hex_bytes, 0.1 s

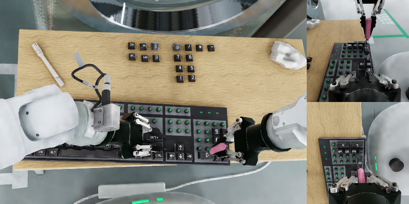R 283 762 147, -27 96 -1, 1 -1 -100, 14. L 181 807 169, 78 62 1, 2 -1 -100, 25. Camera 1235, 19 94 30, 98 -19 0

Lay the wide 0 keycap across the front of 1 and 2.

7D580A7CD800800800FFF88984689280280D811A89
